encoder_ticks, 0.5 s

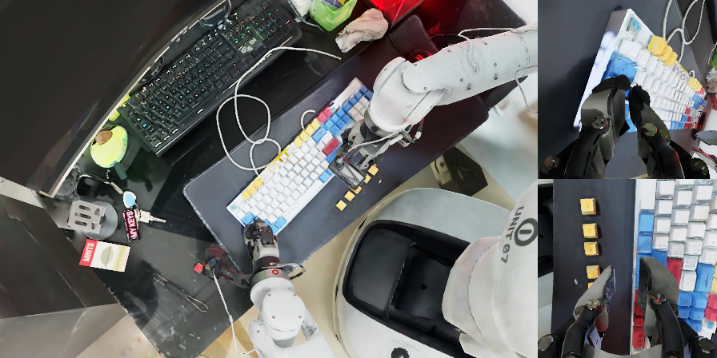R joints -74 -47 51 -109 -54 -29 63, 317 -128 72, 14 41 -90, 95 -32 0, 22. L joints 60 -60 -34 -75 -10 6 -20, 444 63 41, 46 -65 -61, 8 -65 76, 0. Camera 379 167 1120, 7 -19 -98, -92 -39 0
1210,1519,2632,802,1433,1718,2762,22,2726,1368,1661,1190,1931,2117,1816,0

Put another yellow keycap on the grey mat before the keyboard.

1449,1284,2579,1127,1410,1662,2790,22,2726,1368,1661,1190,1931,2117,1816,0
